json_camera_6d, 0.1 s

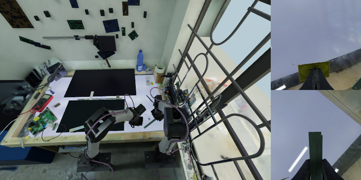R 181 234 914, 5 57 82, 61 63 -48, 14. L 21 272 884, 21 52 83, 96 3 -27, 0. Camera 878, 2 -62 -79
{"right": {"position": [0.181, 0.234, 0.914], "rotation": [0.790, -0.525, 0.317, 0.611, 0.628, -0.481], "gripper": 0.014}, "left": {"position": [0.021, 0.272, 0.884], "rotation": [0.166, -0.853, 0.495, 0.963, 0.033, -0.266], "gripper": 0.000}}

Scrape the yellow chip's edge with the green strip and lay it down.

{"right": {"position": [0.180, 0.235, 0.915], "rotation": [0.787, -0.526, 0.324, 0.615, 0.624, -0.481], "gripper": 0.000}, "left": {"position": [0.019, 0.273, 0.884], "rotation": [0.165, -0.852, 0.498, 0.968, 0.044, -0.245], "gripper": 0.000}}
